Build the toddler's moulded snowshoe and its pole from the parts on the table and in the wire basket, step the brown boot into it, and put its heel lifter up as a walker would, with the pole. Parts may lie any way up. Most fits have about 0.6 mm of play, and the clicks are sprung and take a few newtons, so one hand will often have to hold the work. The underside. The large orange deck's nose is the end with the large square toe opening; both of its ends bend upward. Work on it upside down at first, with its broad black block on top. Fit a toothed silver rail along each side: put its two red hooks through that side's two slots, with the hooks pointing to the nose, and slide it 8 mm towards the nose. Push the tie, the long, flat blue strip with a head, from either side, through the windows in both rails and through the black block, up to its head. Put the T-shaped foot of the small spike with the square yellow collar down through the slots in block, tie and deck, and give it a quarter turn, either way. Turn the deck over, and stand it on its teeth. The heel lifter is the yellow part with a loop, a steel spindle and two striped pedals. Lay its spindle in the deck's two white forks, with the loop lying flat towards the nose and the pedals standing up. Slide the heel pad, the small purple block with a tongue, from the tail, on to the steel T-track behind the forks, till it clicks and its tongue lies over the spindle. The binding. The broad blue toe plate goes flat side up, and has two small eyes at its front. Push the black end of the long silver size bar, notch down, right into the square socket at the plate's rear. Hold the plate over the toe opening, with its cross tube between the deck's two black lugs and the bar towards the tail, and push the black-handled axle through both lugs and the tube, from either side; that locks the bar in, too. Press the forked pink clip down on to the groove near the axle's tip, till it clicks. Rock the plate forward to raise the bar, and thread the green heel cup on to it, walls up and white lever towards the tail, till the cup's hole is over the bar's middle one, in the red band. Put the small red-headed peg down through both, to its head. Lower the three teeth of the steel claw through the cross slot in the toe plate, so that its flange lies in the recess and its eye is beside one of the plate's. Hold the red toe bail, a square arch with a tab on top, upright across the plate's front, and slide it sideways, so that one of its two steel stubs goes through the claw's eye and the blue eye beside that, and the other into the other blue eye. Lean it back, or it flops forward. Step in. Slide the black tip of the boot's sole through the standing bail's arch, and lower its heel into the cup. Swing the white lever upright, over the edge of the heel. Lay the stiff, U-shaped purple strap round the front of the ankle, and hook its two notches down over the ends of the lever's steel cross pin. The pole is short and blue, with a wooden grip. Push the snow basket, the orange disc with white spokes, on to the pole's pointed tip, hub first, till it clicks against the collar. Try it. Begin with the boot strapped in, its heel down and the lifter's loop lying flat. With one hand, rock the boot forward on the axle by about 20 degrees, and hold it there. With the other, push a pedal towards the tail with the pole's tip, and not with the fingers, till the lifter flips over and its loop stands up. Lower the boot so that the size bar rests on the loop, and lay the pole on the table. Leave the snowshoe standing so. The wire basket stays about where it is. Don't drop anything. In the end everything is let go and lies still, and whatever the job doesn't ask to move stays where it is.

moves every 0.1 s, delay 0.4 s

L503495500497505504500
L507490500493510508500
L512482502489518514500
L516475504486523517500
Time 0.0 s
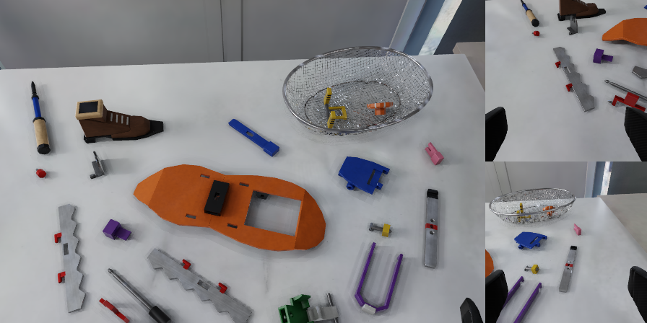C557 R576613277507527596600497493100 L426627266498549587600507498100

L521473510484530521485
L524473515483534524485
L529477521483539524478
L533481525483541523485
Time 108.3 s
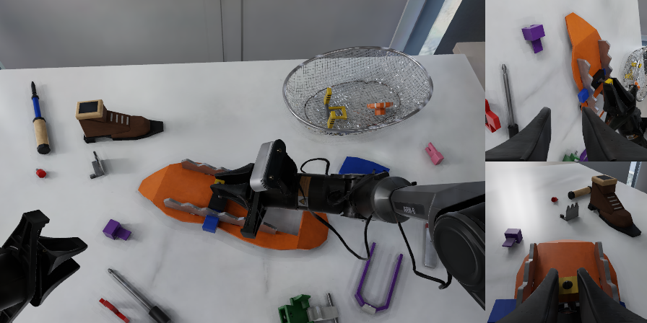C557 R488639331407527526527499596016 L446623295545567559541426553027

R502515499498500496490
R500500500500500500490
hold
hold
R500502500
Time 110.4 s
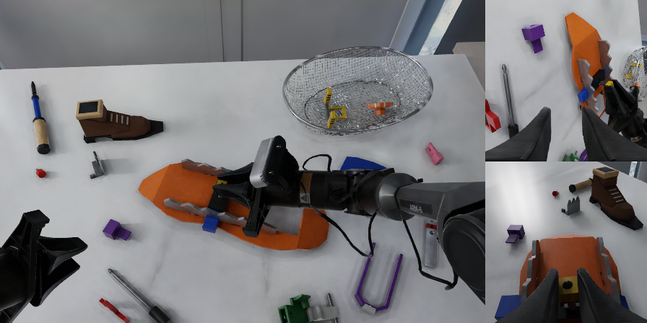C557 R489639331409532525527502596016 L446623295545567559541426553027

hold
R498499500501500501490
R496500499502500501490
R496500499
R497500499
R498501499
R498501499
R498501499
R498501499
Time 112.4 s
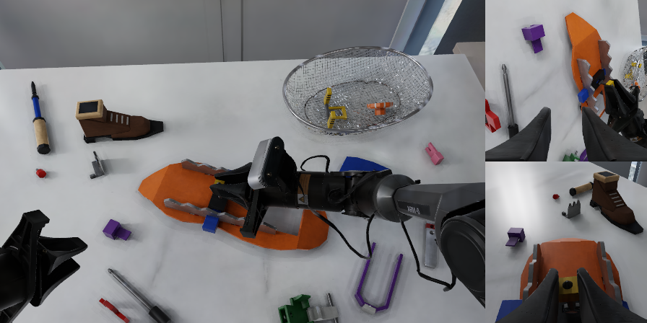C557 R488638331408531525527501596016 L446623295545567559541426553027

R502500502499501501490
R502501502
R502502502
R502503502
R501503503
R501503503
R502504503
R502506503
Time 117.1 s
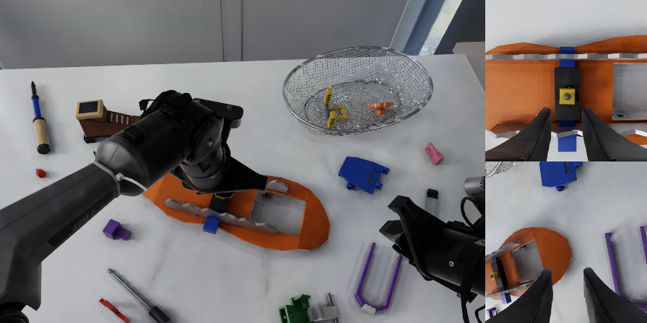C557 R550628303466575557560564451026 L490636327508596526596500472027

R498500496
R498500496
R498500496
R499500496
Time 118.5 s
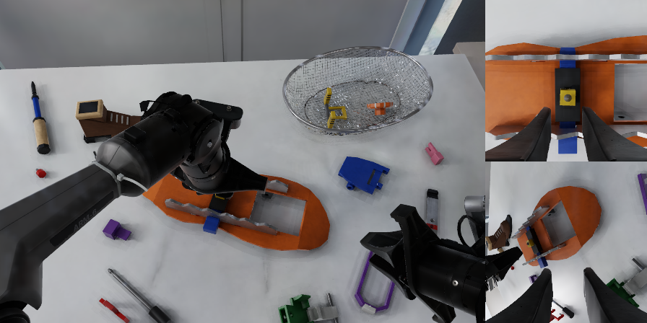C557 R541622297451567556544574450026 L490637327508596526596500473027

L501508503
L501507503
L501506503
L501505502
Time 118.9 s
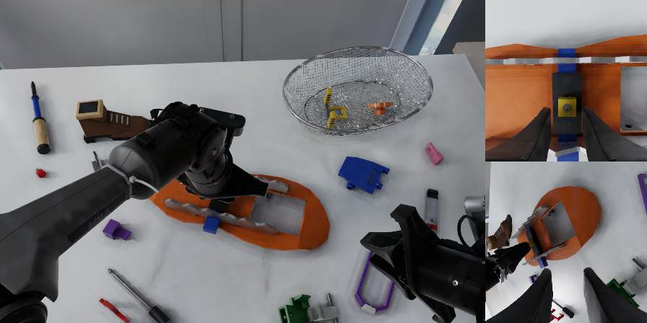C557 R541622297451567556544574450026 L490642328507596526596500471027

L501504502
L501502501
L501501501
L501503501
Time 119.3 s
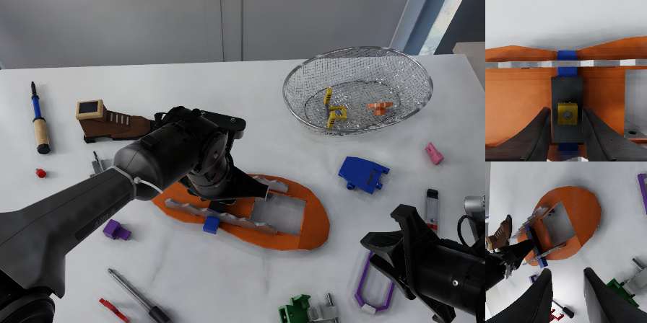C557 R541622297451567556544574450026 L490645329507596526596500471027

L500506501
L500505500
L500502500
L500501500500501500474
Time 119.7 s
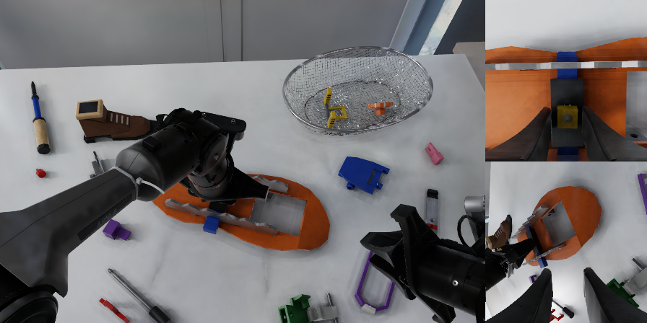C557 R541622297451567556544574450026 L490646329507596526596500471027

L500501500500501500474
L499502499500501500486
L499502499500501500486
L499502499500500500486
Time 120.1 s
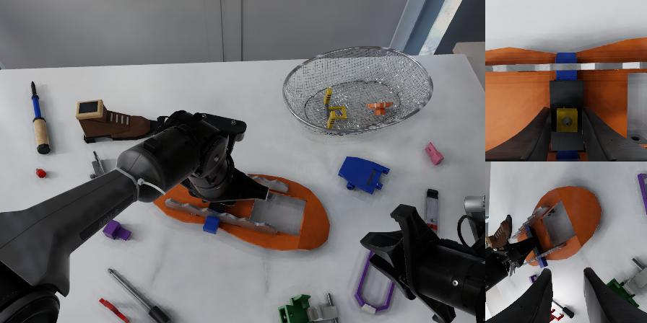C557 R541622297451567556544574450026 L491647330508596526596500471021

L499501499
L499501499
hold
hold
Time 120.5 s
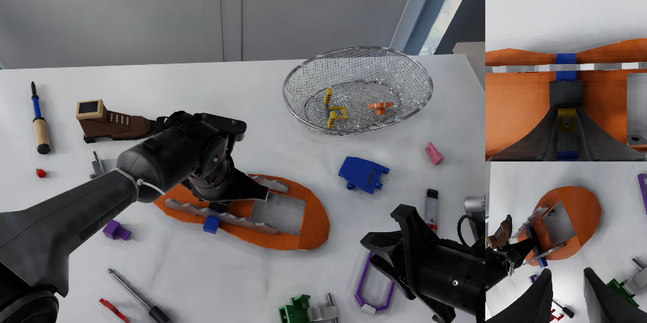C557 R541622297451567556544574450026 L491647330508596527596500471015

L500500500500508501490
L500499500500516501490
L500499501500522501490
L500499500500524500490
L500499499500525501490
L500500499500525501490
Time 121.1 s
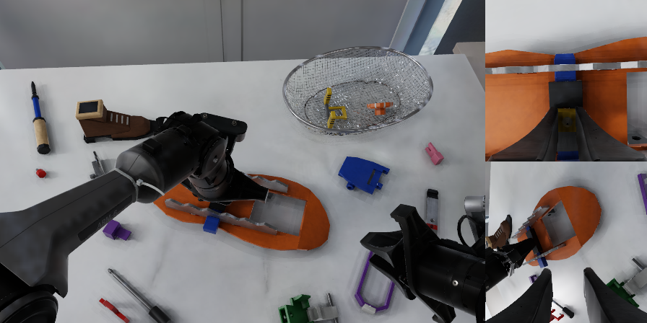C557 R541622297451567556544574450026 L491646330509596527594501467015

L500500499500525501490
L499500499500525501490
L499500499499525501490
L500500499499525502490
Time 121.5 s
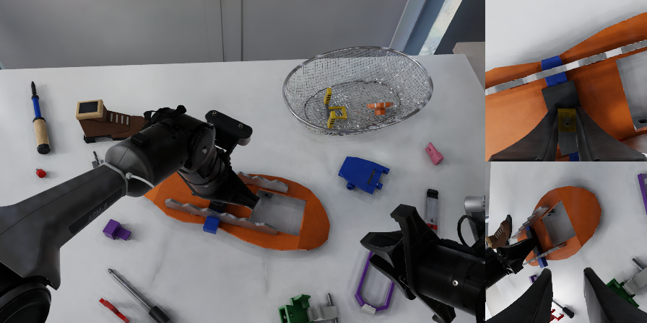C557 R541622297451567556544574450026 L491646330516596524582501443015

L500499499499525502490
L499499498499526502490
L499500498499526501490
L499499498499526501490
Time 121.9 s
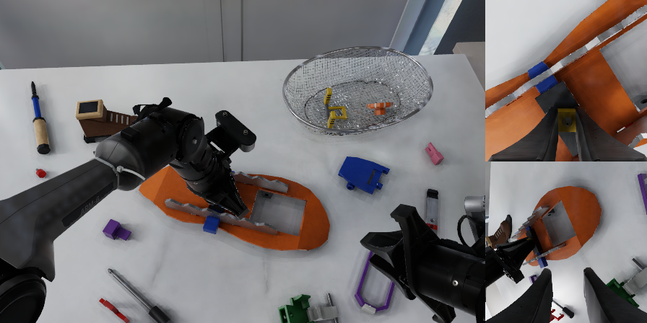C557 R541622297451567556544574450026 L491646330522596520564501423015

L499499498499525501490
L499500498499525502490
L499500498499525502490
L499499498499526502490
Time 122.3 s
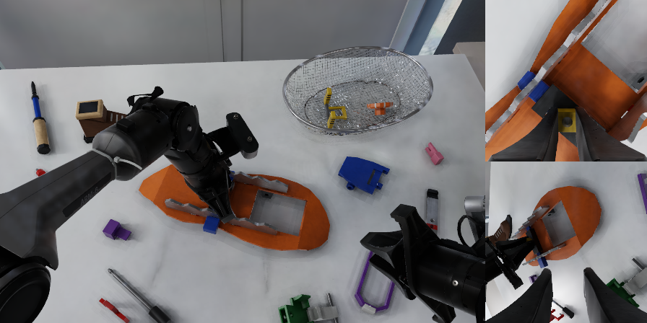C557 R541622297451567556544574450026 L491646330525596513540502408015

L499499498499526501490
L499499498499526501490
L499499498499526501490
L498499498499525501490
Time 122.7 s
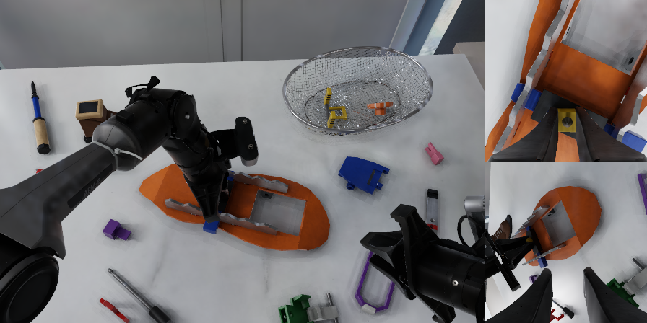C557 R541622297451567556544574450026 L491646330527596506513502401015

L498500498499517501490
L499499498499510501490
L499499498499504500490
L499500498
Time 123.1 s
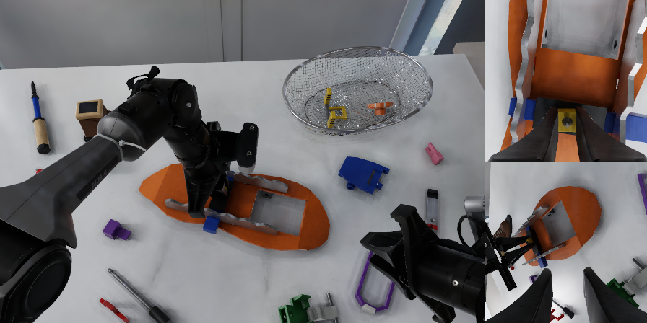C557 R541622297451567556544574450026 L491646330527596498485502401015

L499500498
L499500498
L499500498
hold
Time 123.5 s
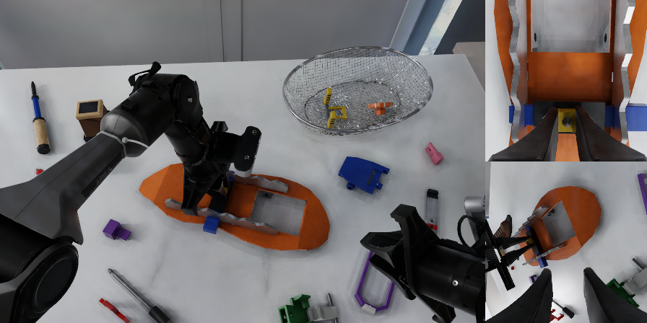C557 R541622297451567556544574450026 L491646330526596495474503403015

hold
hold
hold
hold
hold
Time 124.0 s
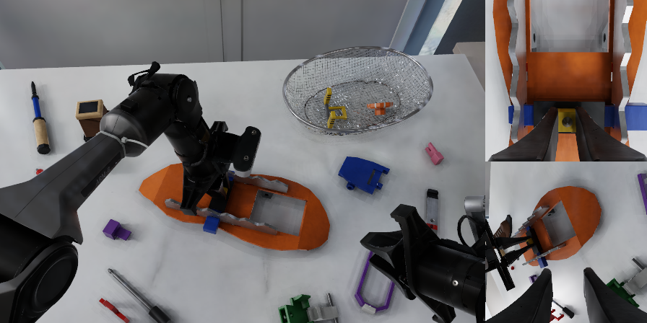C557 R541622297451567556544574450026 L490646330527596495474502404015

hold
L500500501501500500514
L501500502501500500506
R490498504497494499500 L496490501500493498500
R479495508495488497500 L491479499498486495500
R464495512492480494505 L484468496495474490500
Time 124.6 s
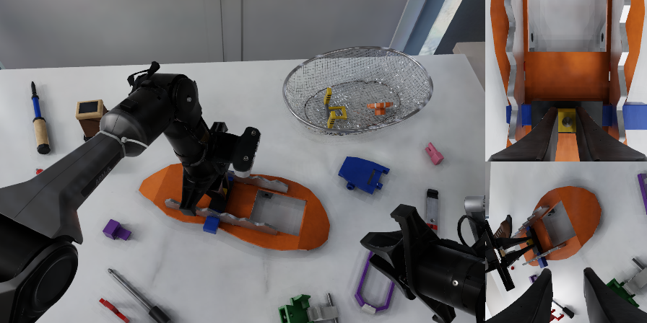C557 R541622297451567556544574450026 L490646330527596494473502404016

R455497513489475491505 L481457496493464486500
R452504515486473484510 L478453492491455483500
R452510517485473478508 L477453491490450482500
R457516521487478471511 L476457489489448481500
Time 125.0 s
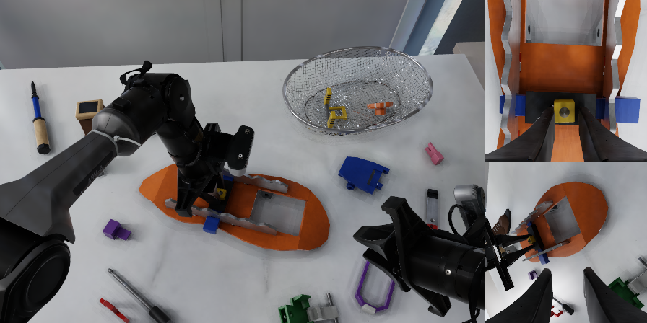C557 R538621299448569551549572452027 L487645328528596493481498402021

R462520525491482467508 L476461488488448481500
R465521531498489464500 L475466487488448481500
R466521538504493463500 L474469486487448481500
R463515543513500464500 L472474485487448481500
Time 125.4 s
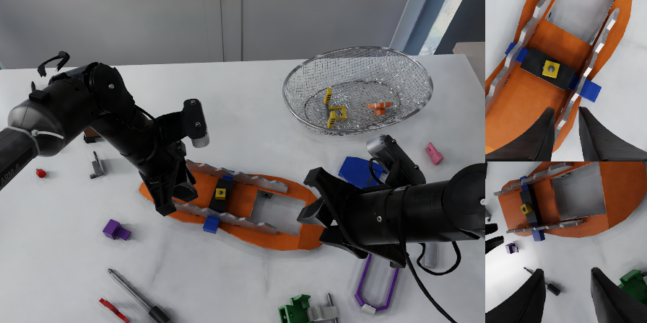C557 R521621305450583525574556463040 L478633323544590498527485405021

R459510545520504466500 L471478484487448481500
R460509541524507473500 L470483482486448481500
R463509537526509479500 L469487481486448480500
R480519527518507488500 L468493479486448480500
